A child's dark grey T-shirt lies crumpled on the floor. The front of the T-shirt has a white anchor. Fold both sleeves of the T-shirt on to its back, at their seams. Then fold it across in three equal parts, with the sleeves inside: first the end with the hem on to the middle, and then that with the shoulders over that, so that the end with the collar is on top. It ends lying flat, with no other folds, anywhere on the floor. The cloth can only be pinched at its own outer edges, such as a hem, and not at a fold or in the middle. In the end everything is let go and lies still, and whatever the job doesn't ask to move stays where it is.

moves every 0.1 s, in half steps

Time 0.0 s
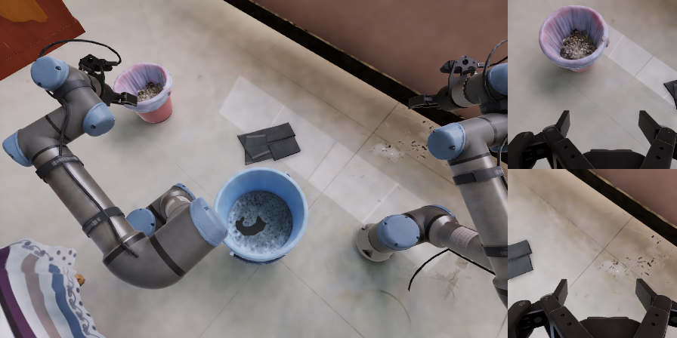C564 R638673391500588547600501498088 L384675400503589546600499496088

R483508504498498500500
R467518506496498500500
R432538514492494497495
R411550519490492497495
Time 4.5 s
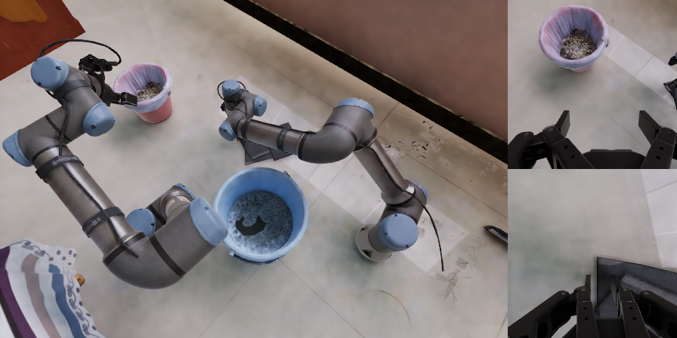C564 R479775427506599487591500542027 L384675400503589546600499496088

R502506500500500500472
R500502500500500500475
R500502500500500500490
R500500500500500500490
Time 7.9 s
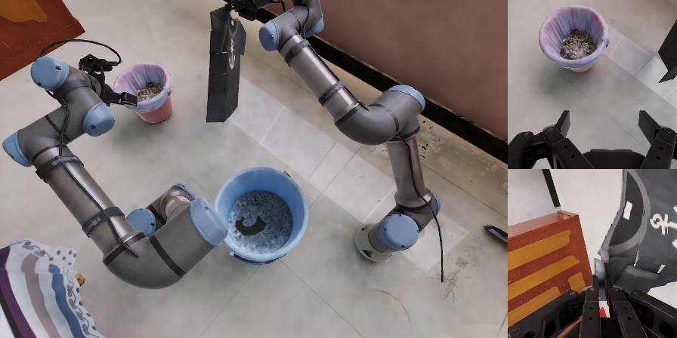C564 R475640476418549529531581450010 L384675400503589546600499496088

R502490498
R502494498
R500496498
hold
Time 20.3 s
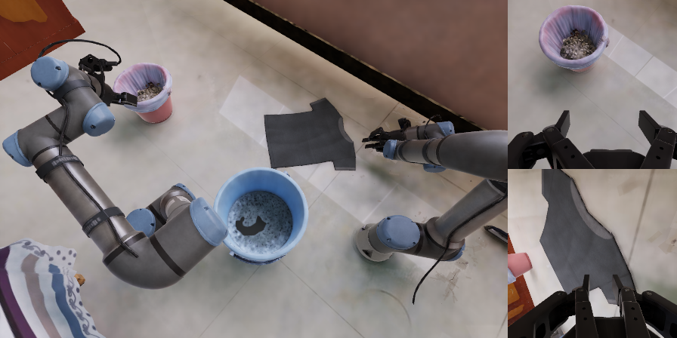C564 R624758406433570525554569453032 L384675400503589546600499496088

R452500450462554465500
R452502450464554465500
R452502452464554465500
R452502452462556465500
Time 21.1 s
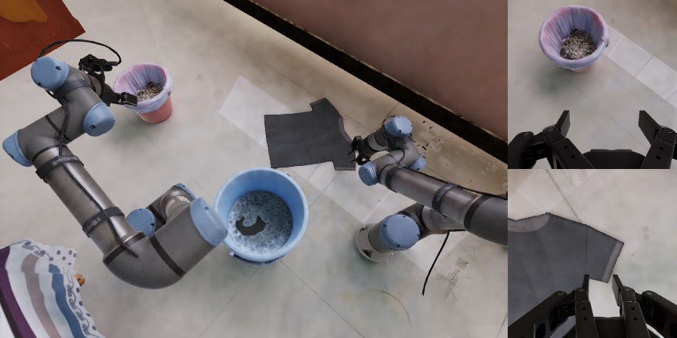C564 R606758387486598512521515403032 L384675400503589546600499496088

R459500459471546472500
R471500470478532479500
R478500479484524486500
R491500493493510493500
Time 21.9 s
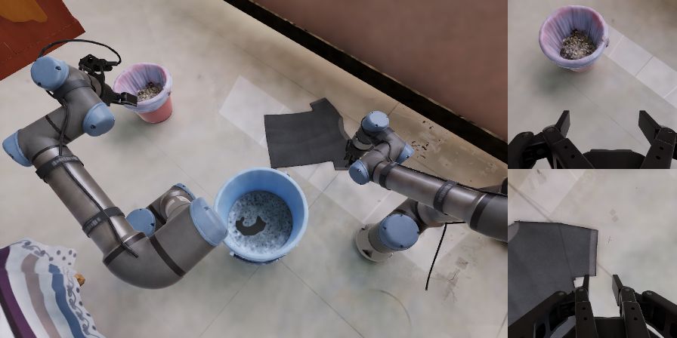C564 R601758382500600500501500400032 L384675400503589546600499496088

hold
R503516504500502500500
R507530505
R511554509498506500500
R513566510498508500500
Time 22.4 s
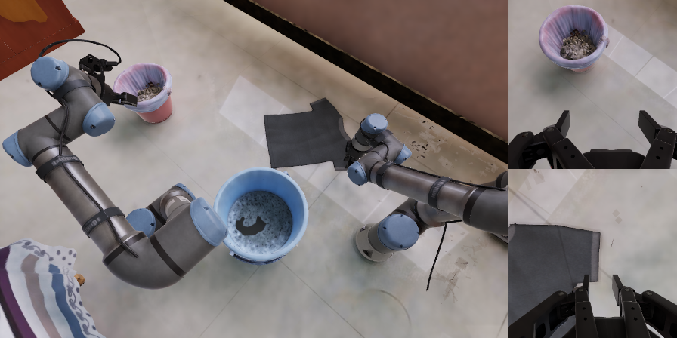C564 R602764383500600500499500400032 L384675400503589546600499496088

R511570507498508500500
R510562503
R504546500
R502536500
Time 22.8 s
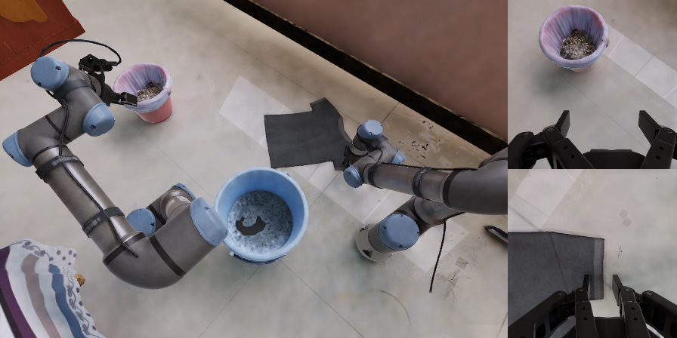C564 R604775384500600500497500400032 L384675400503589546600499496088

R498524500
R498518498
R500510498500500500468
R500504498500500500468
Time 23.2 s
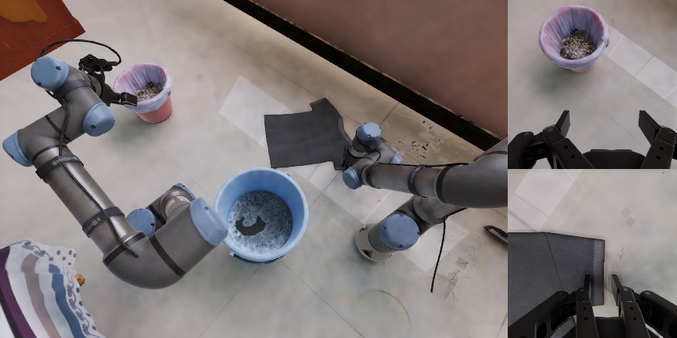C564 R604778384500600500497500400022 L384675400503589546600499496088

R498500500500500500470
R498500500500500500487
R500500500500500500488
R500500500500500500488
R500500500500500500488
R500480504500496500490
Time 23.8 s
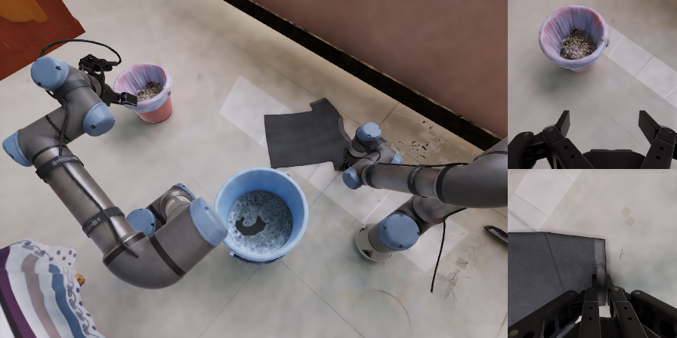C564 R604778384500600500497500400012 L384675400503589546600499496088

R499462506500492500490
R498436518498486502490
R497428524496484501490
R493428539488484500490
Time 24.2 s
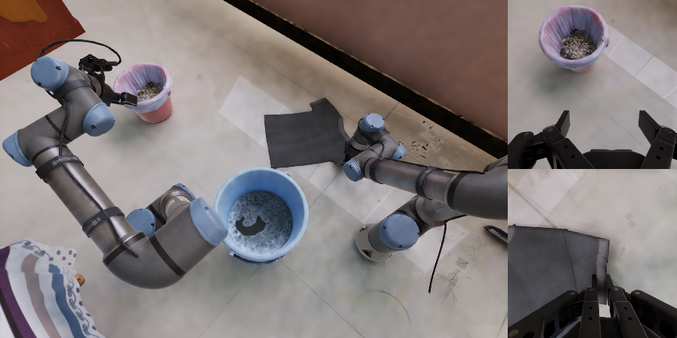C564 R603767387500600498505498400012 L384675400503589546600499496088

R492438549482486498490
R490458563468486496490
R489474569458486497490
R489498573444486493490
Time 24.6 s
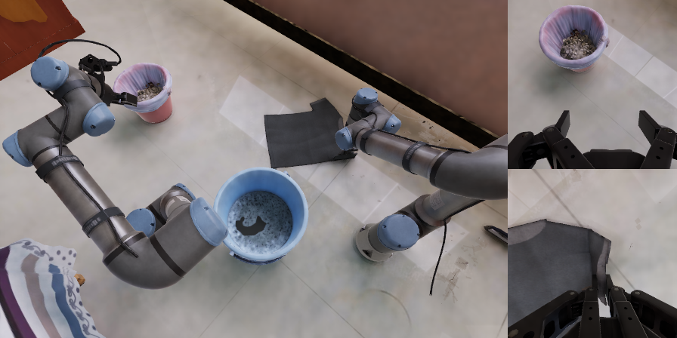C564 R601759398504597478514477404012 L384675400503589546600499496088

R489512573437486490490
R490534565431486487490
R491544557427488487490
R495548538437490488490
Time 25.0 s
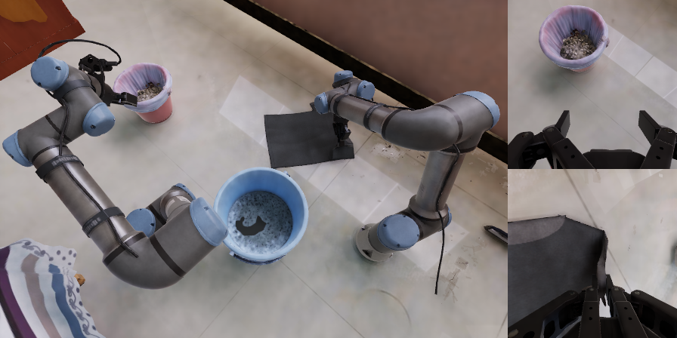C564 R600764409513582444518443420012 L384675400503589546600499496088

R495544528447492489490
R499526510472496495520
R499512506488498497520
R500500498500500500520
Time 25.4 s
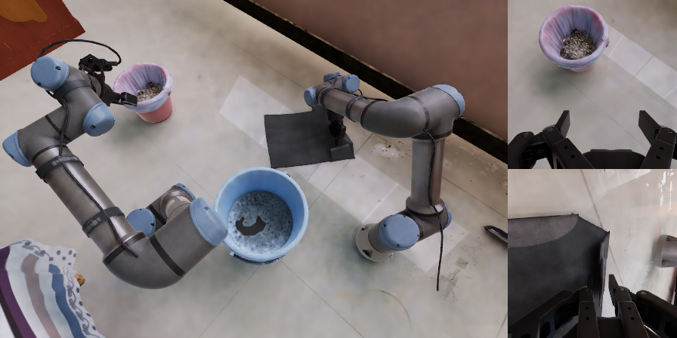C564 R599769412519567428517426435022 L384675400503589546600499496088

R500498500500500500510
hold
hold
hold
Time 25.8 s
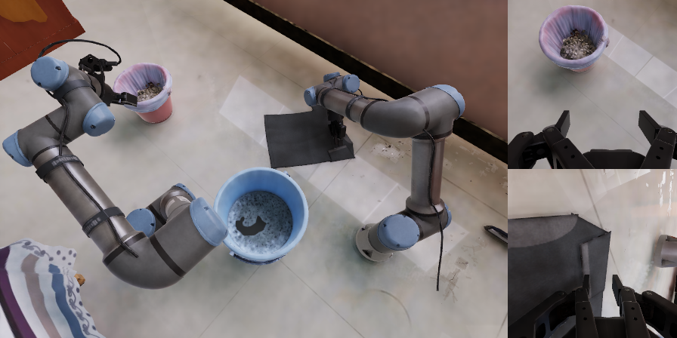C564 R600769412519567428517426435032 L384675400503589546600499496088

R497482506
R497466510
R489446539508500503500
R484440563516498504500
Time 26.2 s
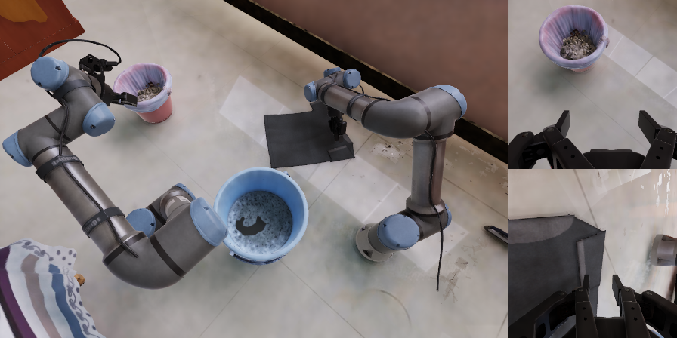C564 R598763416518569430518427434032 L384675400503589546600499496088

R473458603531496510500
R468482625539496511500
R462500642546494516500
R464502643545496514500
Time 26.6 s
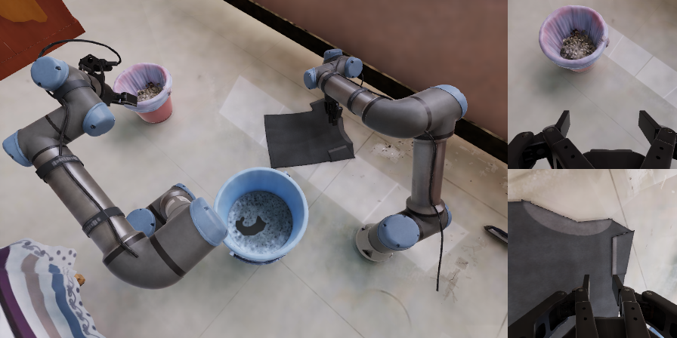C564 R593759435515583446524444421032 L384675400503589546600499496088

R464504641545494514500
R464504641545496514500
R464504641545494514500
R464504641545494514500
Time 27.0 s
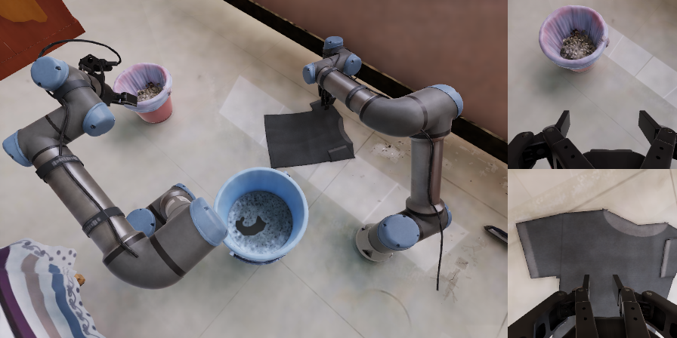C564 R585759464507597475531474409032 L384675400503589546600499496088

R467504631541494513500
R471504617539496511500
R479504584527498507500
R486504561520498504500
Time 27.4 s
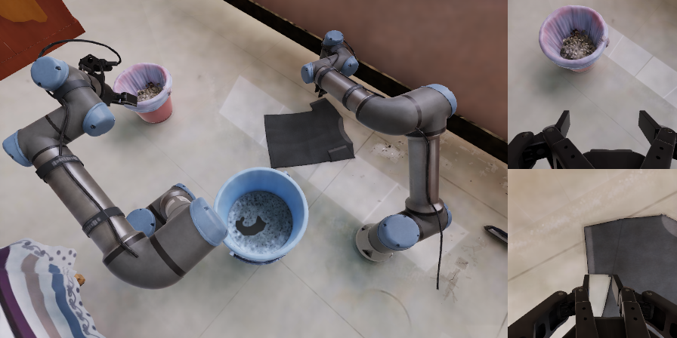C564 R580758482501600496534496406032 L384675400503589546600499496088

R493504527508498503500
R498504514
R502504500
R502504500
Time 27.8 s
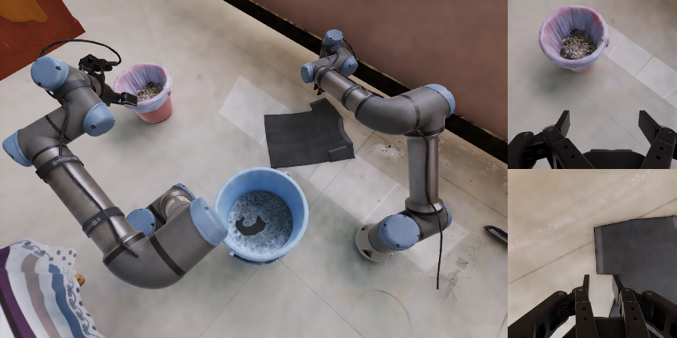C564 R579758486500600500535500406032 L384675400503589546600499496088

R502506498
R502506500
R502504500
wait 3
R506514503
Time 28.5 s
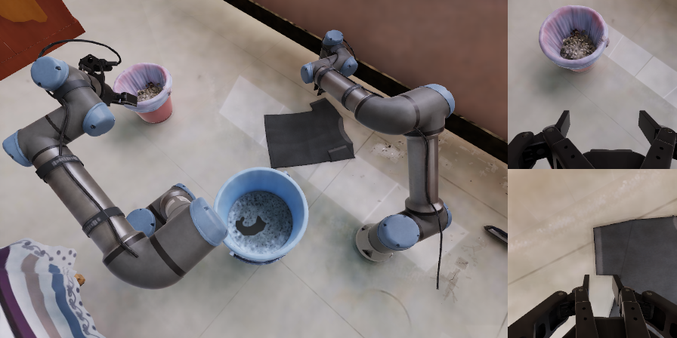C564 R579759486500600500535500406032 L384675400503589546600499496088

R511526505500496500500
R521548511500494500500
R525560513500490500500
R523564511500494500500
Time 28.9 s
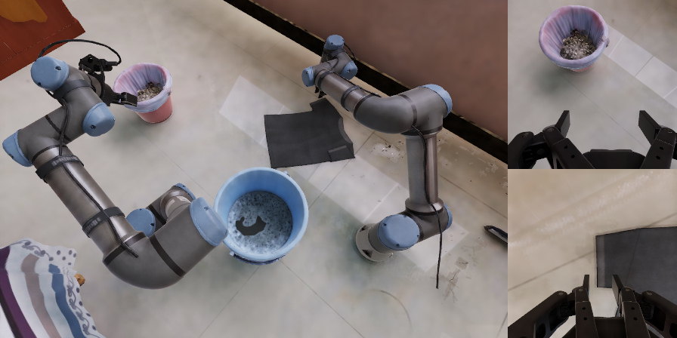C564 R583767488500600500539500408032 L384675400503589546600499496088

R515558506
R506544501
R502536500
R500524500
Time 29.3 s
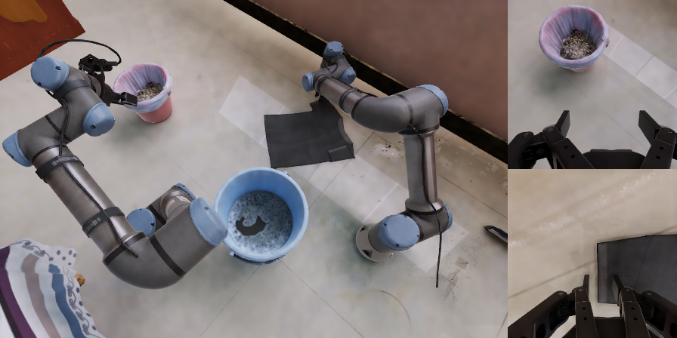C564 R584775488500600500540500408032 L384675400503589546600499496088

R500520500
R500510500500498500468
R500506498500498500468
R500502498500498500470
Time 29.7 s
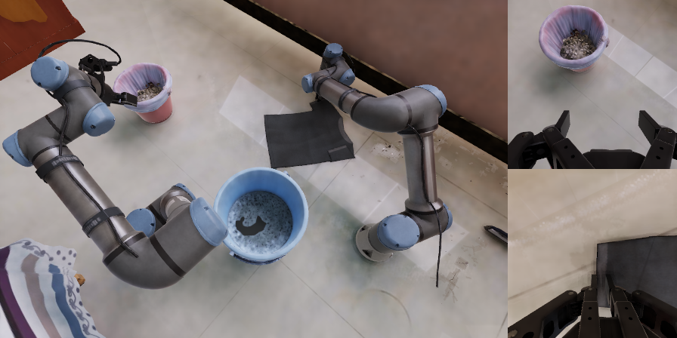C564 R584776488500600500540500408014 L384675400503589546600499496088

R500500498500500500486
R500498500500500500489
R500498500500500500489
R500480498500504500489
R501460494500508500490
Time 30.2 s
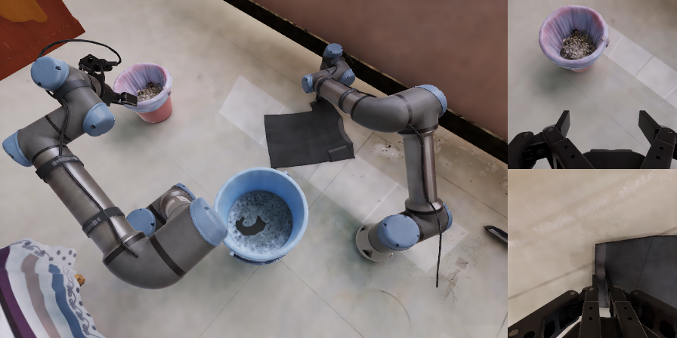C564 R584776488500600500540500408011 L384675400503589546600499496088

R502434486502514500490
R505424478504516502490
R509426463512516503490
R510434451517516506490
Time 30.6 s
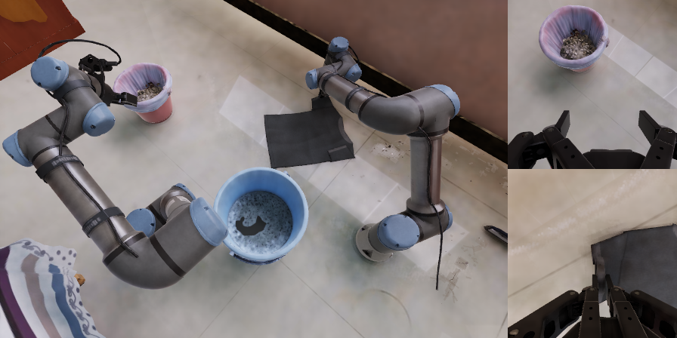C564 R586763483498600504530504405011 L384675400503589546600499496088

R514454437533514508490
R515468431541514511490
R517494426555514511490
R517506430563514514490
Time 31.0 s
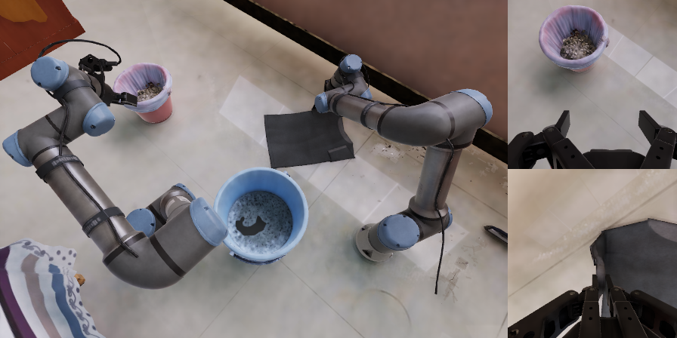C564 R588759473494596526522526406011 L384675400503589546600499496088

R514528435571514513490
R513538445573512513490
R507542459561512510490
R508544471552510506490
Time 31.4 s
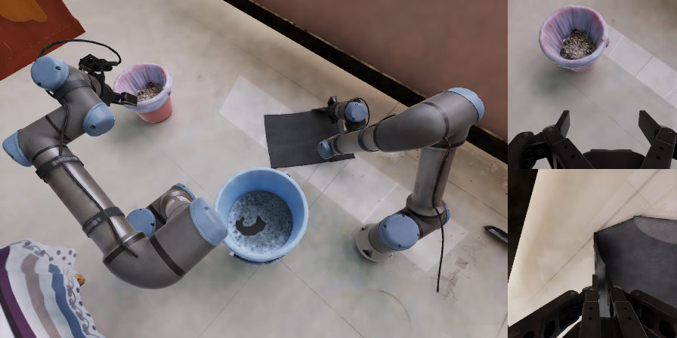C564 R591765462490573567510568427011 L384675400503589546600499496088

R502526484528506503521
R503514492512502501521
R500498500500500500521
R500498500500500500510
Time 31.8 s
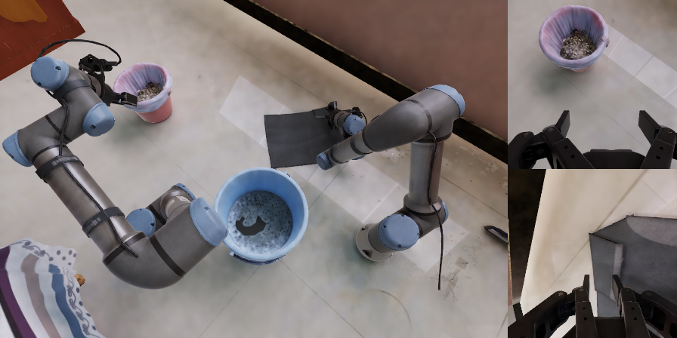C564 R591768460491567574508574434032 L384675400503589546600499496088

hold
hold
hold
hold
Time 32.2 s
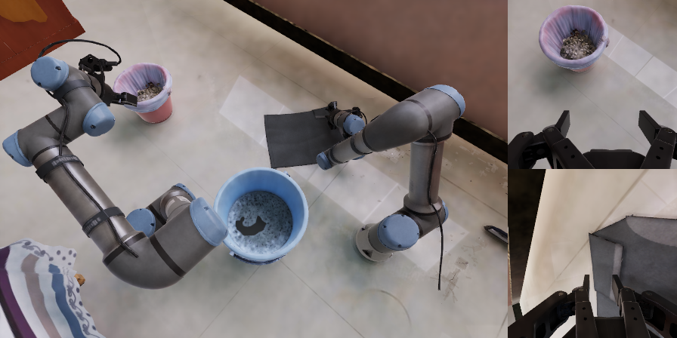C564 R591768460491567574508574433032 L384675400503589546600499496088

R500480496
R501462490
R473446470495484493500
R445444457488468484500
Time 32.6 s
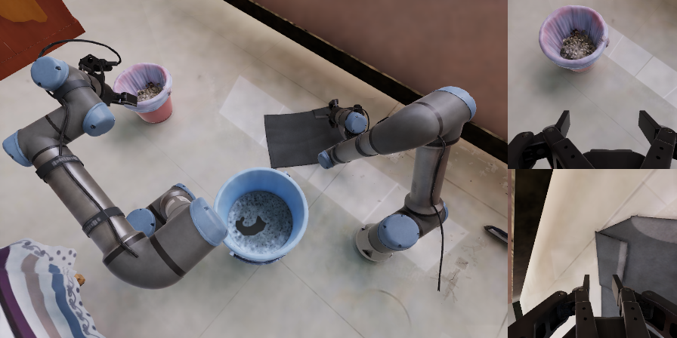C564 R589761458489568572513573433032 L384675400503589546600499496088

R402462443479446475500
R386484441476438469500
R373500438472432466500
R373500438472430466500
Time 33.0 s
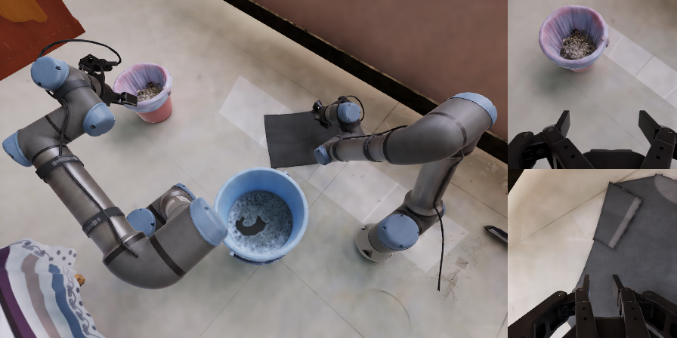C564 R569758447479581554551556435032 L384675400503589546600499496088

R373498438472430466500
R374500440474430467500
R375500438474432467500
R377500438472432466500
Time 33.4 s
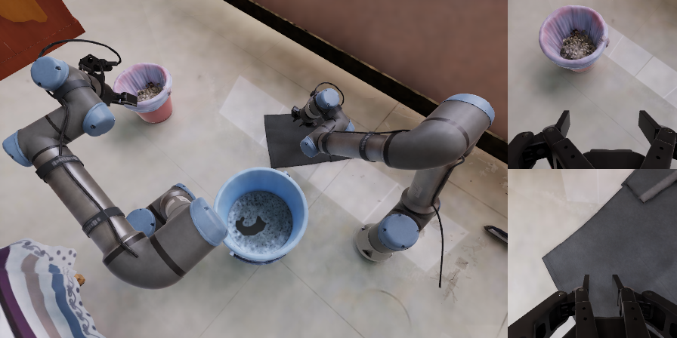C564 R547757436480593530585532458032 L384675400503589546600499496088

R377500438472430466500
R377502438472430466500
R386502441474436468500
R394502444475442471500
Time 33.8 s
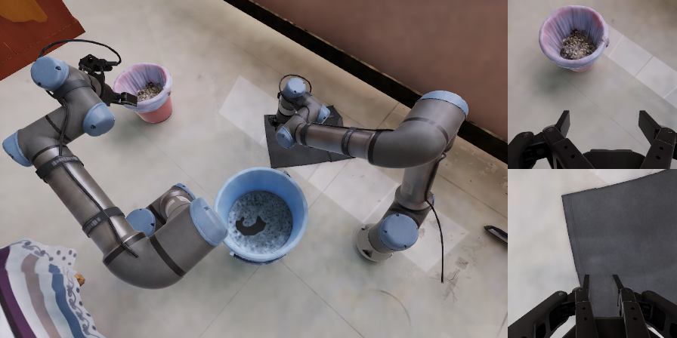C564 R525757426492599508599508494032 L384675400503589546600499496088

R424504460482456480500
R443504471488468486500
R476506485493486493500
R487504492497494496500
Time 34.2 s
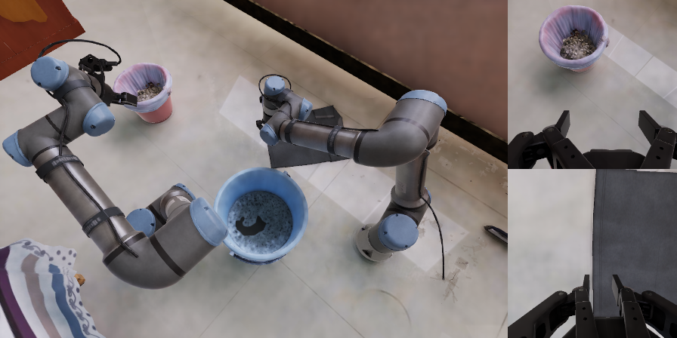C564 R516757421500600500599500511032 L384675400503589546600499496088

R500506498
hold
R500504498
R500504498
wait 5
R498514504
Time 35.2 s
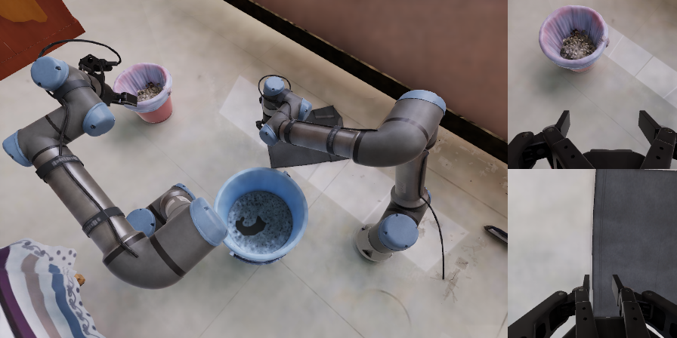C564 R516757421500600500599500511032 L384675400503589546600499496088

R495530507
R490552515500502500500
R488564519
R490566517
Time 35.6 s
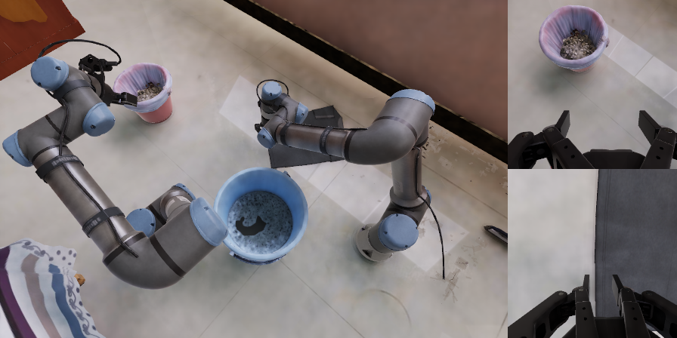C564 R514767423501600500599499511032 L384675400503589546600499496088

R492558513
R499544506
R501536504
R502524502
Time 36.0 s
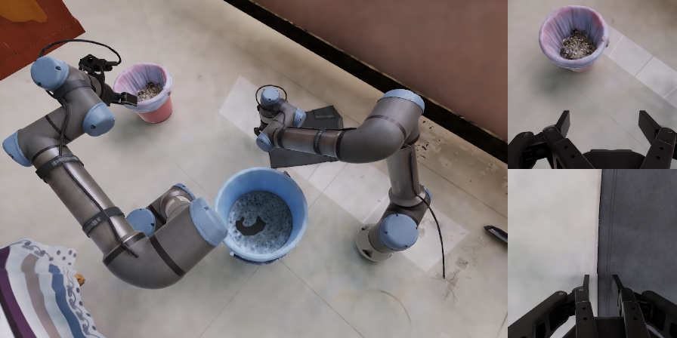C564 R514775424501600500599499511032 L384675400503589546600499496088

R500518502
R502508502500502500468
R502504502500502500468
R502500502500502502471
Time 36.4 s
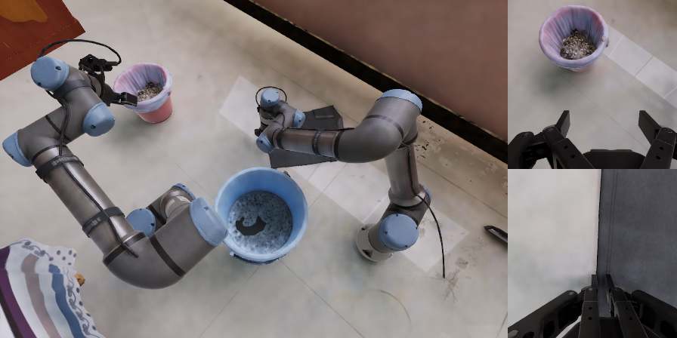C564 R514777424501600500600499510012 L384675400503589546600499496088

R500498502500500502487
R500498502500500502489
R498496502500500500489
R500498502500500500489
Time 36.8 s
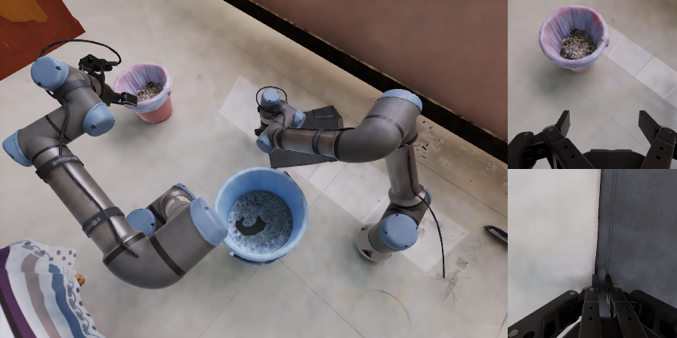C564 R514776424500600499600500510011 L384675400503589546600499496088

R504480500
R510462501
R522424503
R530402506
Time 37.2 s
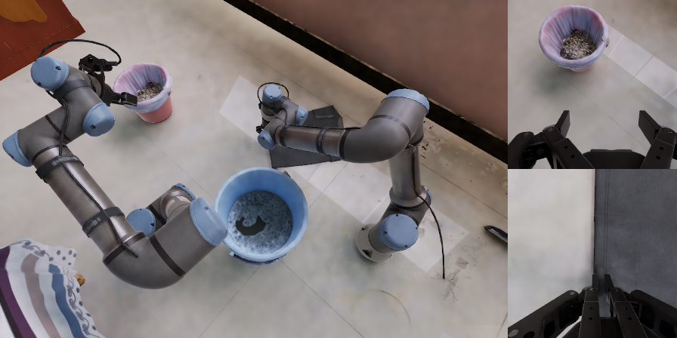C564 R516769424501600499600499510011 L384675400503589546600499496088

R546392506
R558396507
R575406509499500506490
R585414511499498510490
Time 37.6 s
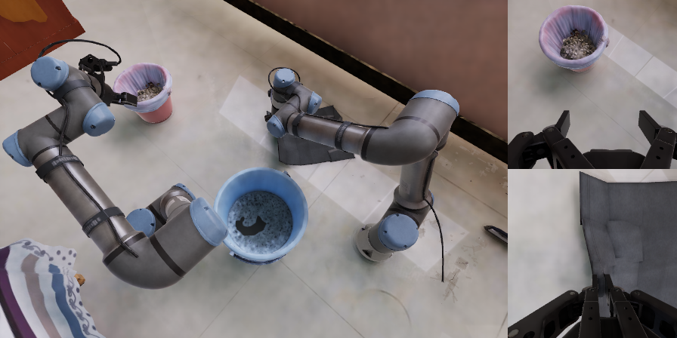C564 R527751426499600499599501510011 L384675400503589546600499496088

R597432510498498520490
R601442511499498526490
R609466512498500536490
R611482512497500542490
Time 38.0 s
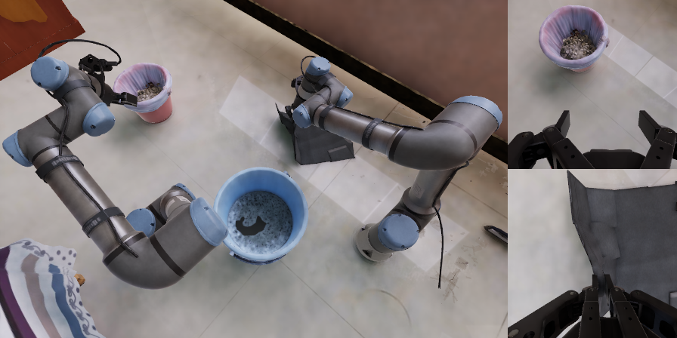C564 R546742428481598498598519511011 L384675400503589546600499496088

R613512512494500550490
R609526512493500556490
R601548511493500558490
R594562510493500558490
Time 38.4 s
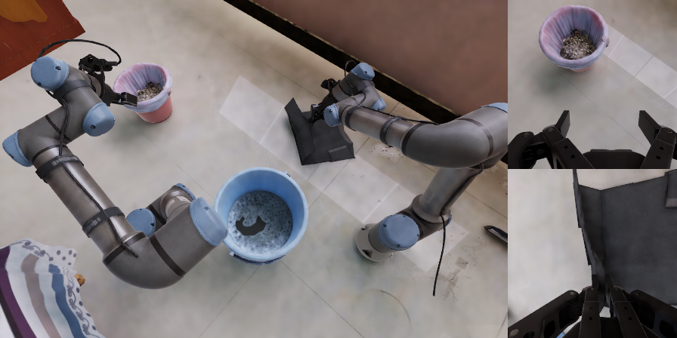C564 R563745430453588494588547509011 L384675400503589546600499496088

R578572508495500554490
R568574506496500550490
R548570504495500542490
R538566503496498536490
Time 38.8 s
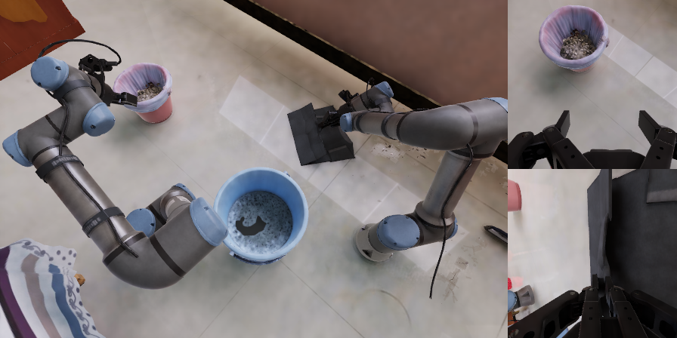C564 R576759431426567491567574507011 L384675400503589546600499496088

R524554501497498528490
R522548503497500522490
R510528501499500512521
R504512502499500506521
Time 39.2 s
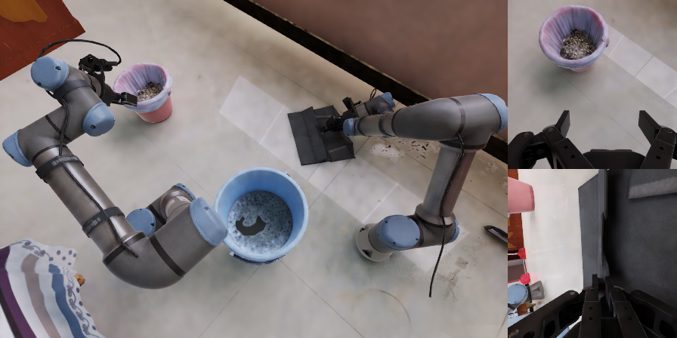C564 R579767431419558490557582506017 L384675400503589546600499496088

R500500500500500502521
R500500500500500500510
hold
hold
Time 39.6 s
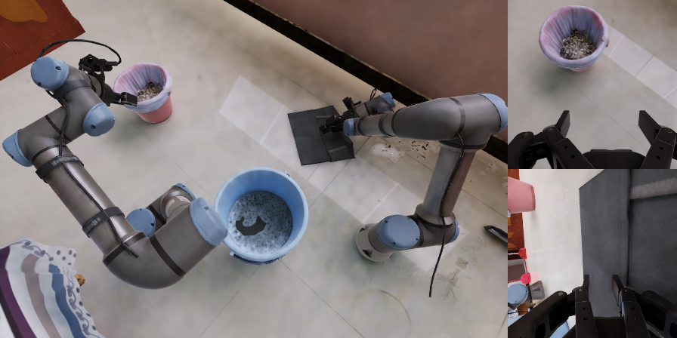C564 R580767431419557490557582507032 L384675400503589546600499496088

hold
hold
R506480501
R512462501
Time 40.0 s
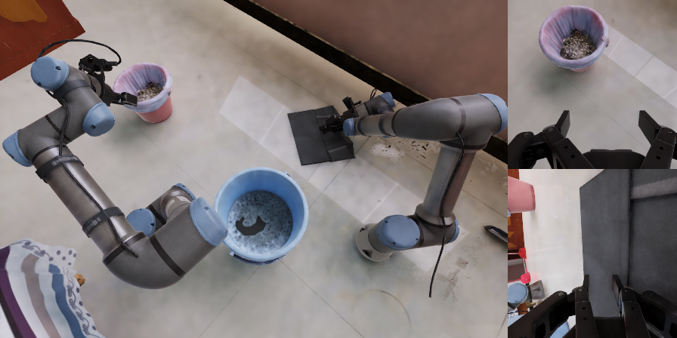C564 R580765431419557490557582507032 L384675400503589546600499496088

R535446510497500479500
R556446519491500459500
R573462529488500436500
R573482529485498428500
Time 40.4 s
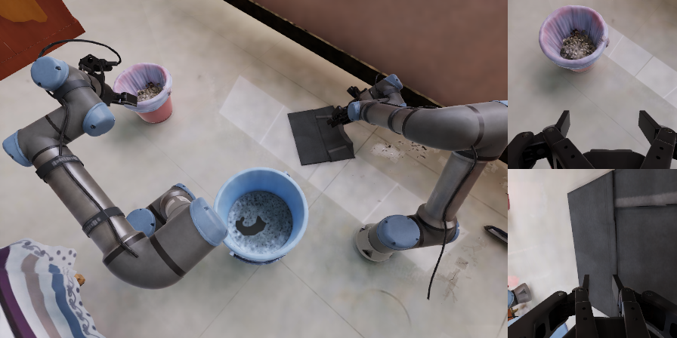C564 R590757434437576486577564503032 L384675400503589546600499496088

R573496531486498420500
R575494532486498420500
R569494529487500426500
R565494528486500432500
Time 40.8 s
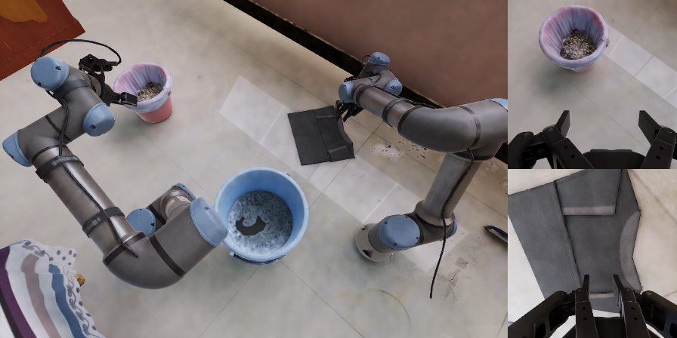C564 R603756440480595478598521500032 L384675400503589546600499496088

R546500520490500450500
R532500514493498463500
R516502504496500483500
R506500503497500492500
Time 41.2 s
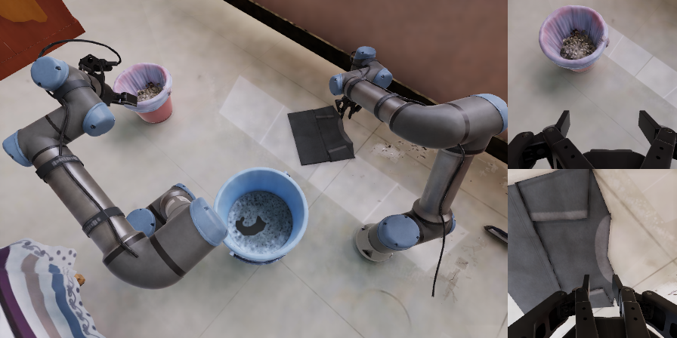C564 R608756442500597474600500500032 L384675400503589546600499496088

hold
hold
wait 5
R503516504504500500500
R509532507508502501500
